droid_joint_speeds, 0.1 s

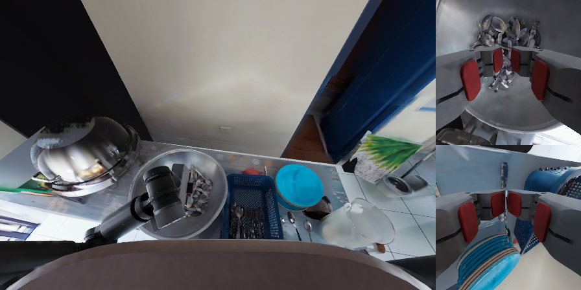R joints -94 99 -13 92 33 -107 -68, 153 -396 82, 39 49 -78, 2 84 54, 8. L joints -97 -113 162 -99 18 116 29, 367 144 228, 29 0 -96, -95 10 -29, 22. Torso joints 279. Base. Head 0 50. Camera 78 0 943, 63 0 -77, 0 -100 0

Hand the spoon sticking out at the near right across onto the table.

[-0.06, -0.14, 0.03, -0.36, 0.13, 0.14, -0.05, 0.93, 0.00, 0.00, 0.00, 0.00, 0.00, 0.00, 0.00, 0.72, 0.000, 0.000, 0.000, 0.00, 0.00, 0.00]
